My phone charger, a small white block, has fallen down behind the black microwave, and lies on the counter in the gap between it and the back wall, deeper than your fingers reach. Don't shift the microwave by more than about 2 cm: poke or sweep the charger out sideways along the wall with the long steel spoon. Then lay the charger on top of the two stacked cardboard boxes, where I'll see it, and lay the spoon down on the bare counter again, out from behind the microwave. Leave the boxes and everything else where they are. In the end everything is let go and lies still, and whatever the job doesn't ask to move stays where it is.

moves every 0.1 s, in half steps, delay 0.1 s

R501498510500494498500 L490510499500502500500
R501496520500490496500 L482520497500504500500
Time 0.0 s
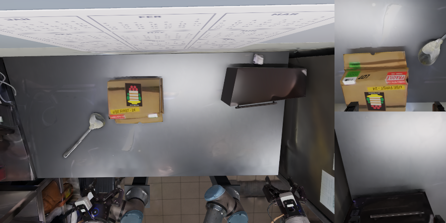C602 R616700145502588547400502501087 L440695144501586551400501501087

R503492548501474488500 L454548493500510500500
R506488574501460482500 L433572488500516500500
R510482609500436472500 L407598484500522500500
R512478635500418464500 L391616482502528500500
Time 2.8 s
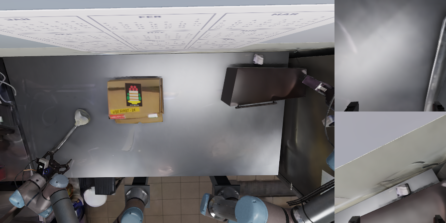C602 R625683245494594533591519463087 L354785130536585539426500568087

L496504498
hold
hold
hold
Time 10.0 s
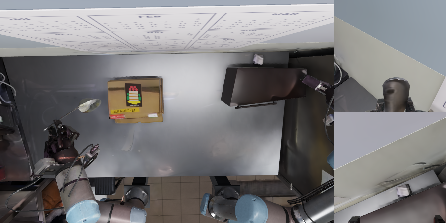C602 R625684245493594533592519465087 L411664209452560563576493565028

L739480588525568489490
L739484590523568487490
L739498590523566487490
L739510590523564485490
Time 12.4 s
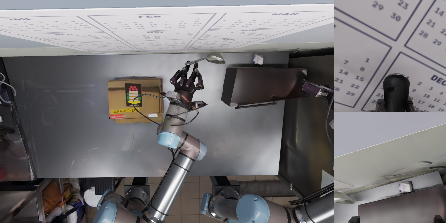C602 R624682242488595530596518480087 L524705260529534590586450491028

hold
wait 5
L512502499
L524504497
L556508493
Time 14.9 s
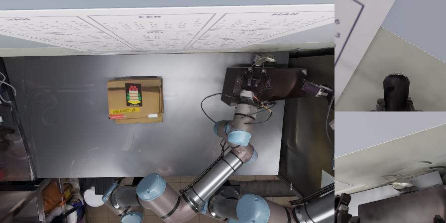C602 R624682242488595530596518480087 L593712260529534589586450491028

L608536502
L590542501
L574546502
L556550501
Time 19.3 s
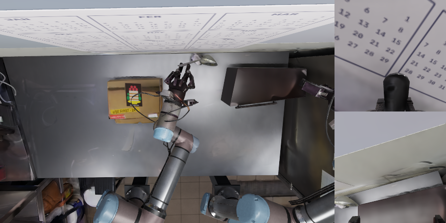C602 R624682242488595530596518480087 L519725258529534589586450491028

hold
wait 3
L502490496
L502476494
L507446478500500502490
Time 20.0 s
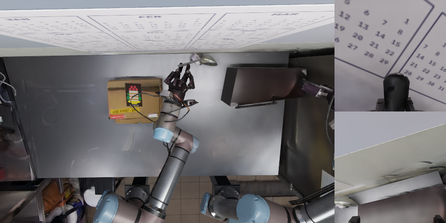C602 R624682242488595530596518480087 L519724258529534590586450491028

L512420463498500504490
L523418423495500510490
L531426390491500516490
L541444346489500523490
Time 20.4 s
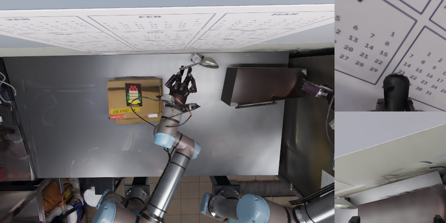C602 R624682242488595530596518480087 L520716253529535589587451491028

L547456312486502529490
L551468289482502535490
L549476273480502537490
L546486264478500539490
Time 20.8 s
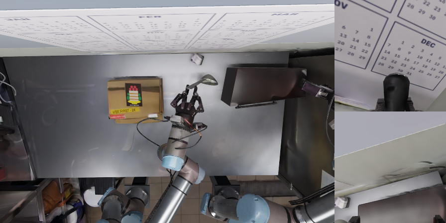C602 R624682242488595530596518480087 L526709233525543587592460493028

L540494260476500539490
L534504258472500540490
L528510255470500540490
L522516267470498538490
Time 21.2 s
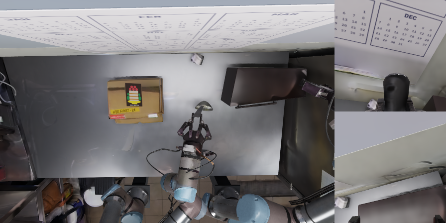C602 R624682242488595530596518480087 L532708204517555582597475496028

L515518279470498536490
L509532308468498532490
L504546336466498530490
L499564388462498526490
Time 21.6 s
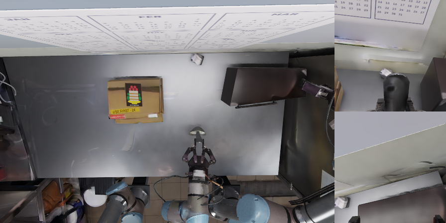C602 R624682242488595530596518480087 L535710178508567573599489499028

L494578432459498522490
L496584496451498515490
L495590548445500509490
L496606600436500504490
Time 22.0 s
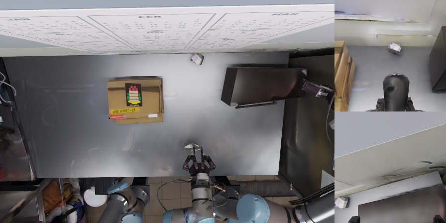C602 R624682242488595530596518480087 L534718168501579561600498501028

L496620634426500502490
L497642652418500499490
L497660660412500499490
L495678652408500499490
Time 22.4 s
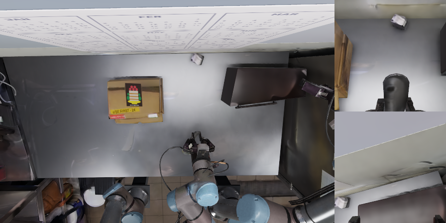C602 R624682242488595530596518480087 L534732182499593535600501501028

L496694644406500498490
L495698622410498497490
L494700606414498497490
L493692582420498497490
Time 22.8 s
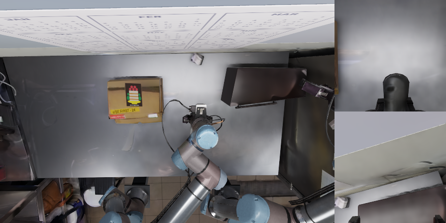C602 R624682242488595530596518480087 L534753199499600498600501501028

L494686562424498498490
L495668544434500498490
L496652530442500499490
L497628520452500499490
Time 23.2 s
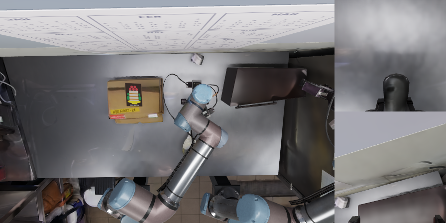C602 R624682242488595530596518480087 L534774208500595467600500501028

L497608512460500500490
L498592506466500500490
L498582502470500500490
L498568500476500501490
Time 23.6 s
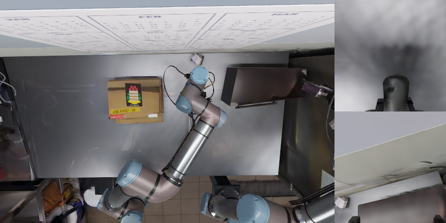C602 R624682242488595530596518480087 L534788210501587451600500501028

L498558500480500501490
L498540498486500501520
L498526498492500502520
L498516498494500500520
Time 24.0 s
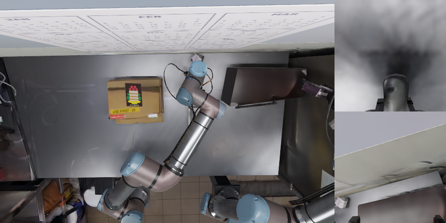C602 R624682242488595530596518480087 L534794210501583444600500501028

L500510498498500500520
L500508498498500500517
L500508500
L500508500
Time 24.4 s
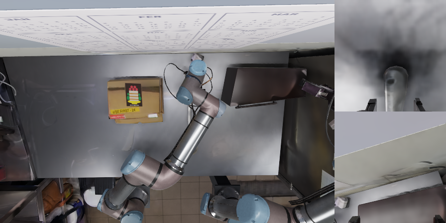C602 R624682242488595530596518480087 L534795210501582443600500501048

L500508500
L498506500
L498502500
L498500500
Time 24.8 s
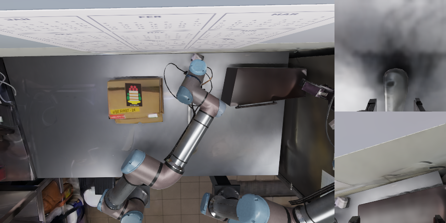C602 R624682242488595530596518480087 L534796210501582443600500501048

hold
L500484500500500500506
L500470500500500500506
L501444510508502498519
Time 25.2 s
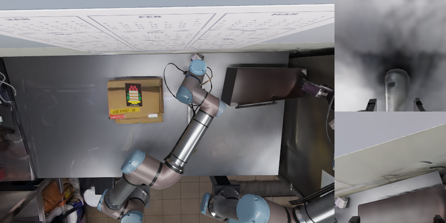C602 R624682242488595530596518480087 L533796210501582442600500501048

L503420522518504497519
L505420552540510494519
L507428579561516490517
L508450605583522487512
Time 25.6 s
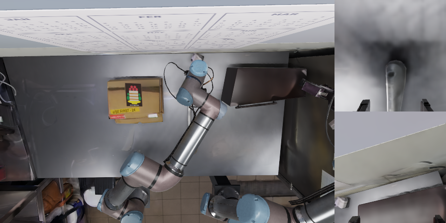C602 R624682242488595530596518480087 L534789213500586448600499499065

L509462627601526484509
L510470639611530483511
L509472645617530481510
L510472639613530483510
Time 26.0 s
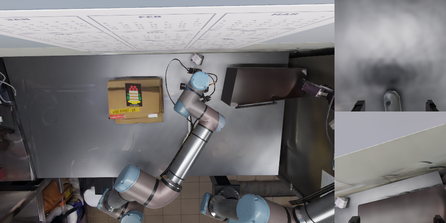C602 R624682242488595530596518480087 L535785227503599484599495487075

L508472631607528482509
L507472611591524485507
L506474595579520487506
L504476570559514491500
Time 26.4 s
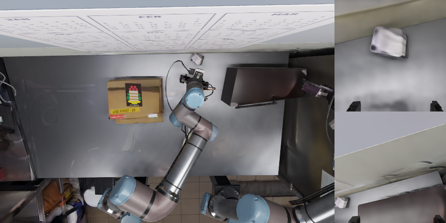C602 R624682242488595530596518480087 L536784243511596526596497474084

L503480552545510493500
L502484532528506496500
L501488518518504497500
L502494508510502499500
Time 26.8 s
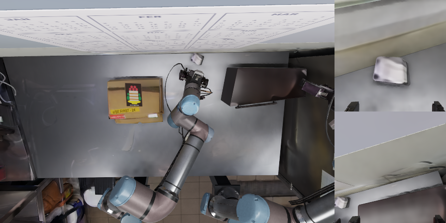C602 R624682242488595530596518480087 L536782250515588545595499469087

L502496504
L502498500
hold
hold
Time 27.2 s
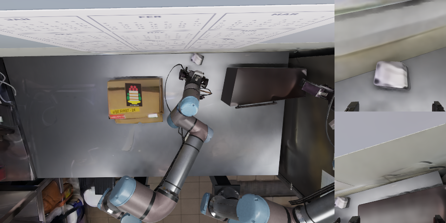C602 R624682242488595530596518480087 L536781251516587547595500468087

hold
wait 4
L501504510
L505510520500502500500
L511528545502504498500
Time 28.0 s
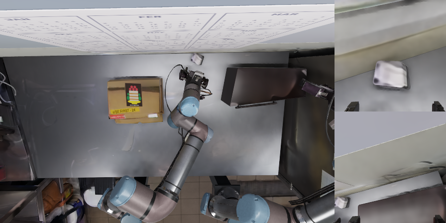C602 R624682242488595530596518480087 L536781251516586548595500468087

L518550567504506498500
L521566577504506498500
L523574582506504498500
L520580569
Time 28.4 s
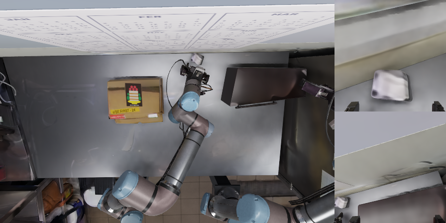C602 R624682242488595530596518480087 L538785258518586549594500466087

L517582555
L512572539
L506562526
L503552516
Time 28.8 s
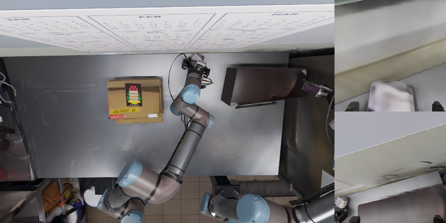C602 R624682242488595530596518480087 L541794265518585550594500465087

L502542508
L500532504
L500522502
L500516502
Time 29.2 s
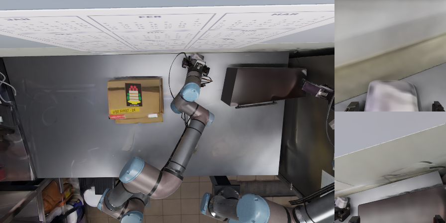C602 R624682242488595530596518480087 L541798266518585550594500465087

L500510502
L500508502
L500506500
L498504500
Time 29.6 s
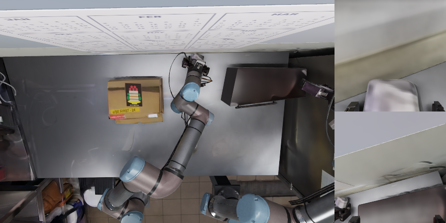C602 R624682242488595530596518480087 L541800266518585550594500465087

hold
hold
L500498498500502500460
L500498498500502500460
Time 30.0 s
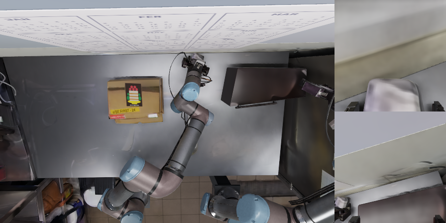C602 R624682242488595530596518480087 L541800266518585550594500465087

L500498498500500500460
hold
L500496498500500500460
L500496498500500500460
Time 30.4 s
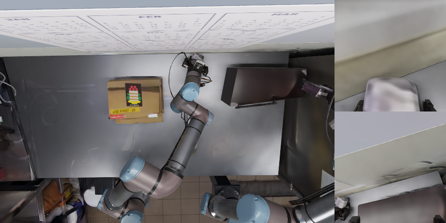C602 R624682242488595530596518480087 L541800266519585550594500465070

L500496498500500500460
L500496500500500500460
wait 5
L500486496
L500472492
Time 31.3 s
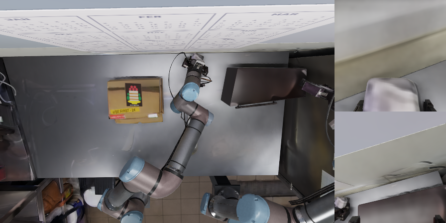C602 R624682242488595530596518480087 L541800266518585550594500465070

L497438480
L494408470
L486376461498498500490
L479354455498496500490
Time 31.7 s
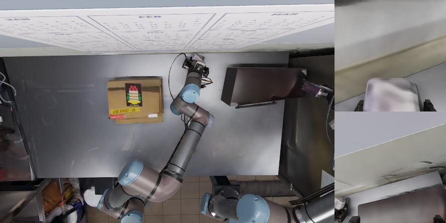C602 R624682242488595530596518480087 L541793264519585550594500465070

L461330452500492500490
L447312449500490500490
L423306441500486500490
L404304436500484500490
